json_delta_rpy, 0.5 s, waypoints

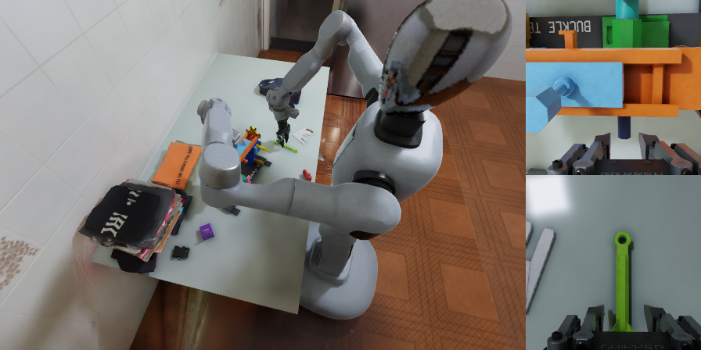R 363 -349 25, -17 4 -98, 19 98 0, 39. L 565 -19 189, 14 -10 -98, 12 99 -8, 28. Camera 134 540 1041, 21 -53 -82, -93 -38 0

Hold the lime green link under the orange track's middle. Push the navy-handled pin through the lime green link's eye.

{"right": {"position": {"x": -1.6, "y": -1.2, "z": -10.7}, "rotation": {"roll": -0.2, "pitch": 0.1, "yaw": 0.1}, "grip": 0.39}, "left": {"position": {"x": 4.4, "y": -3.2, "z": -21.2}, "rotation": {"roll": -0.3, "pitch": 0.1, "yaw": 0.3}, "grip": 0.27}}
